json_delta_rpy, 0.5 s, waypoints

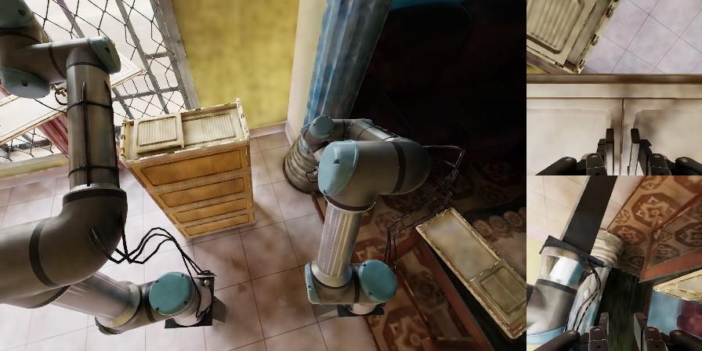R 314 -313 755, -82 -45 -36, 54 -80 -25, 30. L 561 623 1114, 36 34 -87, -68 73 1, 37. Camera -124 43 1628, 54 -3 -84, -6 -100 0

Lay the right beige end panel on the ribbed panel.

{"right": {"position": {"x": -63.6, "y": -208.0, "z": -61.7}, "rotation": {"roll": -12.4, "pitch": -3.1, "yaw": -13.3}, "grip": 0.34}, "left": {"position": {"x": -0.1, "y": 0.5, "z": -0.4}, "rotation": {"roll": -0.1, "pitch": -0.2, "yaw": 0.2}, "grip": 0.00}}
